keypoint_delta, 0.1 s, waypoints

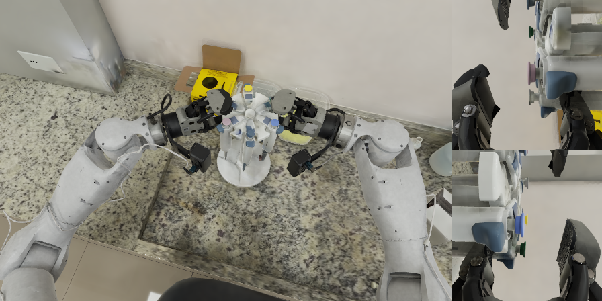R 105 594 371, -94 1 35, -1 -100 0, 71. L 4 592 369, 95 0 32, 0 100 0, 71. Camera 911, 0 91 41, 100 0 0

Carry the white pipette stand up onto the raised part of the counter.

R444494498499495499500504500 L443494497501501499501501499
